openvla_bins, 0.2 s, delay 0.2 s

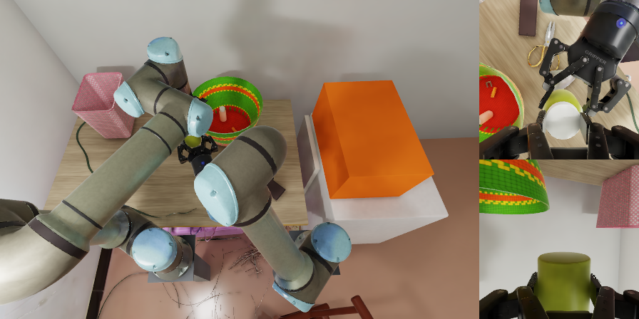R -175 -90 905, -38 -81 44, -92 34 -17, 61. L -174 -111 858, 1 47 88, -60 71 -37, 45. Camera 1082, -1 -48 -88

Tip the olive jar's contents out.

128 128 128 128 128 128 76 128 128 128 128 137 145 16
